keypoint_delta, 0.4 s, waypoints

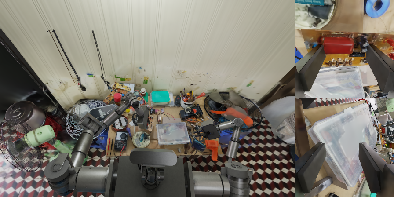R 386 1128 436, -81 58 -6, -56 -74 36, 34. L 31 1161 529, 30 95 -4, 16 -1 99, 44. Camera 1330, 2 83 55, 100 -3 0

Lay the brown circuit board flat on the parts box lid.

R500500502503503496498497499 L499486501499500496505500508
